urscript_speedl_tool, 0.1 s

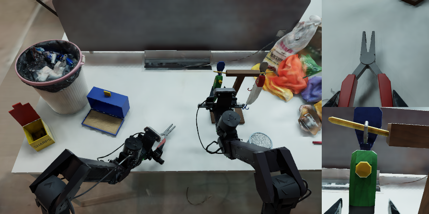R 234 676 553, 1 -7 100, 100 -1 -1, 44. L -10 827 396, 57 46 68, 77 0 -64, 51. Camera 867, 1 82 57, 100 -1 0

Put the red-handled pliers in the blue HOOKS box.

speedl(in_tool([0.006, 0.003, -0.139, 0.00, 0.00, 0.00]), a=5) # right
rq_move(123) # right
speedl(in_tool([0.001, -0.151, -0.133, 1.24, 0.04, -0.63]), a=5) # left
rq_move(117) # left
